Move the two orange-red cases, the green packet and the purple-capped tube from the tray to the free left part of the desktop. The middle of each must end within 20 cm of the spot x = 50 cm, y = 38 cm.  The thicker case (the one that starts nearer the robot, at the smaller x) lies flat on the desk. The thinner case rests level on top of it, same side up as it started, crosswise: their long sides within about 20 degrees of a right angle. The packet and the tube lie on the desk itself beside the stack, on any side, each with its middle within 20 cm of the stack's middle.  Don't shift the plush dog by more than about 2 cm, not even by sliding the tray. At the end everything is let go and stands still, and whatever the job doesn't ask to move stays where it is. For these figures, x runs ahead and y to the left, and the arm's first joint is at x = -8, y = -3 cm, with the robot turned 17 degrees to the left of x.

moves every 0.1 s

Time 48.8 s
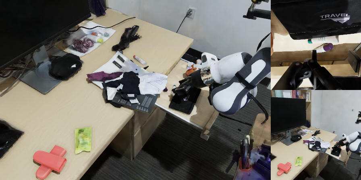C548 R548698429447576537441498419054e618566365

R472512523510490497491e486525509
R470519524512491500500
R472526522512494503500
R479529519509498504500
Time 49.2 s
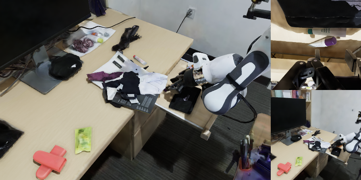C548 R540700434444573539448506415050e616572367

R484529516506500503500
R487524514504500502500e503538501
R488517514503500501500e504530500
R492510511
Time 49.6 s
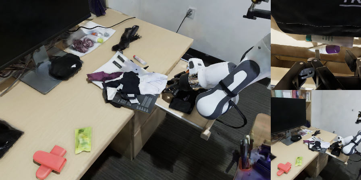C548 R536706437441568542450510414050e616583368

R497508508
R500507505
R501507503
R500506502
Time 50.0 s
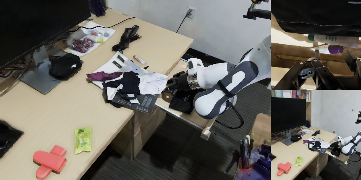C548 R535707438441568543449510414050e617585368

R500506501
R499505500
R500504500
R500502500
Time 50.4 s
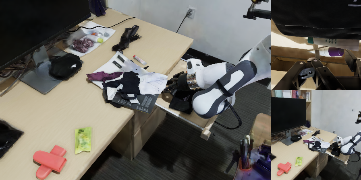C548 R535708438441569543449510415050e616585368

hold
hold
hold
R500499500500500500460
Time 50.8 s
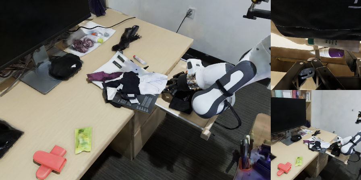C548 R535708438441569543449510415048e616586368

R500499500500500500460
R500499500500500500460
R500499500500500500464
R500500500500500500474
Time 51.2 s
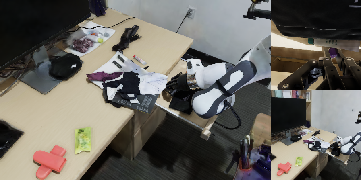C548 R535708438441569543449510415017e616586368

R500500499500500500482
R500500499500500500483
R502493498500500500483
R503487497
R515477487499498494490
R527467477498496488490
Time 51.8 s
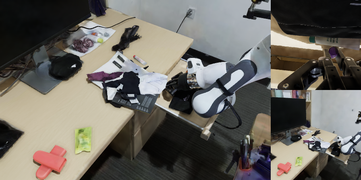C548 R536707438442569543449510415017e616582368

R542456461497494482490
R554448449496492478490
R552440443496492479490e486387473
R547434441497493482490e489391464
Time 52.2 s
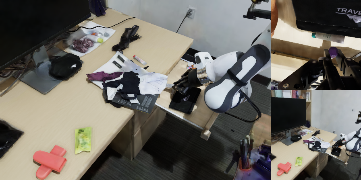C548 R548696429451578539457517411017e614562365

R526433444498493487490
R508434448499494492490
R479438455500494497490
R454440461500493502490
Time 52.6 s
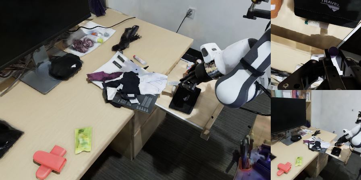C548 R550681419454581536464521409017e613543358

R432452466499493505490
R421464470498493506490
R417478473497493506490
R413487475496493506490e467503507
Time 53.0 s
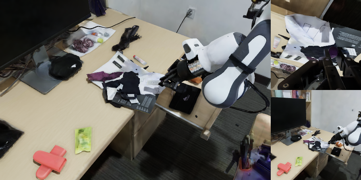C548 R524669408444577530473518405017e604536355

R412493477496493507490
R411497479497493508490
R411502480498492507490
R411506479498492507490
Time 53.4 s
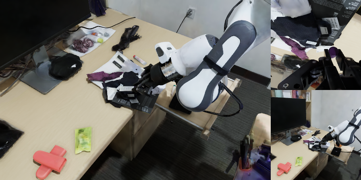C548 R498667398437575522481512403017e594539357

R410508477498491506490
R409508476498491505490
R409508475499491504490
R409508474499491504490
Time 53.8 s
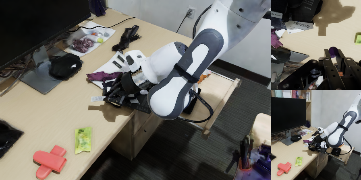C548 R472668388432572513491509401017e580546359

R409508473500491504490
R409508472500491503490
R412511474501491503490
R414513475501492503490
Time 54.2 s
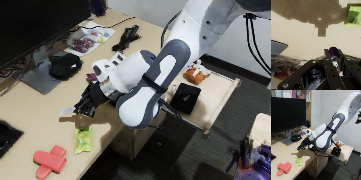C548 R447670376429570505501508400017e565553358

R426518481502494503490
R437523486502495502490
R457533494502497501490
R472541501
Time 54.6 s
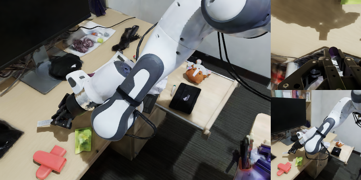C548 R430675368428569501507508401017e554562356

R485541506
R492537508
R494528508
R494519507
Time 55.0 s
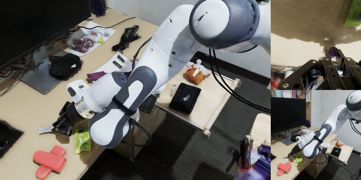C548 R428686369428570500507507400017e551571356

R494510505
R493504504503500502490
R494501503503499501490
R495500502503499501490
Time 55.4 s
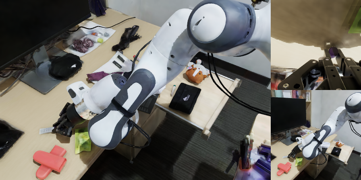C548 R428688370428570501506508401017e551574356

R495500502
R496500501
R496500501
R498500501
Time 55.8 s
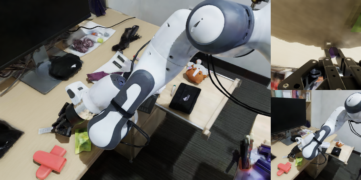C548 R427688370428569501508510401017e550574356

hold
hold
hold
hold
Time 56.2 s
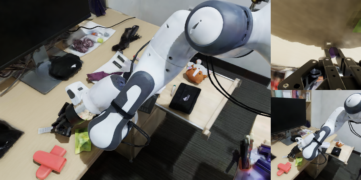C548 R427688370428569502508511401017e550575356

hold
hold
hold
R500500499500500500526
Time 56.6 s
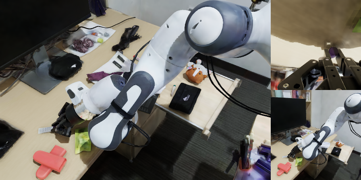C548 R427688370428569502507510401017e550575356

R500499499500500500526
R503494499500500500525
R507489499500500500524
R517474498499500500514
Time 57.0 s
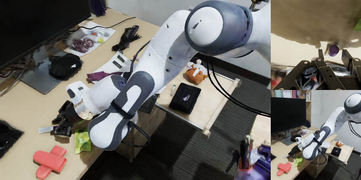C548 R427687370427568503506510401041e550574356

R527460497
R533453495
R537450494
R534459491499498497500
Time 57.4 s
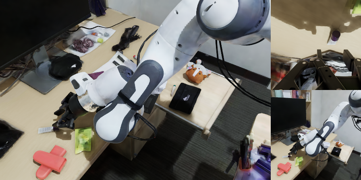C548 R431676372425567503505511401043e555566357

R529469489499498497500
R522482488499498497500
R516490488499498497500
R512494490499499497500
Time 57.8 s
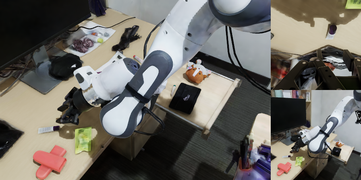C548 R435671371426567503506511401043e558559357

R510496492
R509496494
R509496495
R508496496
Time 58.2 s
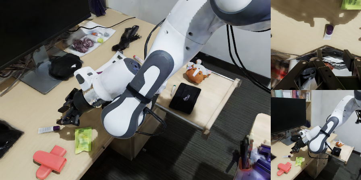C548 R436671370427568502507510401043e559558357

R507496498
R504498499
R502500500
hold
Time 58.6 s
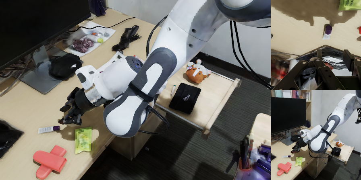C548 R438669370427569502506510401043e559555356

R499502500
R498502500
R497501500
R497501500
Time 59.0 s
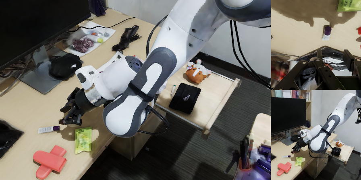C548 R438670369428569502506509401043e559555356

R497500501
R498501501
R498501502
R498501502
R498501502
R498501502
R499501501
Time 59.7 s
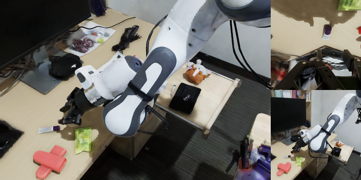C548 R438669370428569502507510401043e559555356

R499501501
hold
hold
hold
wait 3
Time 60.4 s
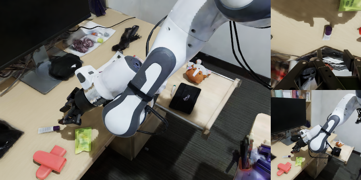C548 R438670370428569502507510401043e559555356

hold
hold
hold
hold
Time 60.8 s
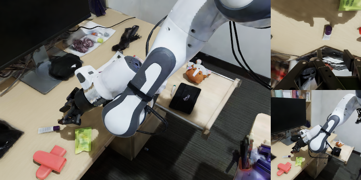C548 R438670370428569502507510401043e559556356

hold
hold
hold
hold
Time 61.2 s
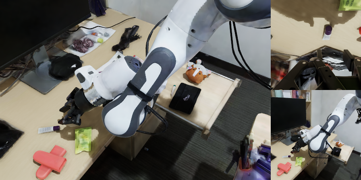C548 R438670370428569502507510401043e559556356

done
